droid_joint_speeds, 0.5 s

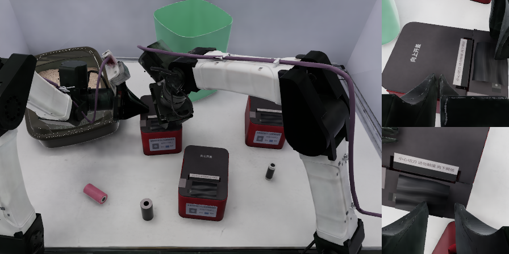R joints 49 117 97 -41 15 26, 343 35 113, 52 17 -84, 31 -95 0, 30. L joints -8 108 49 38 63 21, 397 106 111, 30 -94 -17, -95 -30 -3, 1. Camera -243 3 699, 69 -2 -72, -1 -100 2

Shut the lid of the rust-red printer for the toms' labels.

[0.05, -0.29, -0.06, -0.12, 0.05, 0.06, 0.67, -0.07, -0.29, -0.09, -0.18, -0.02, 0.35, 0.87]
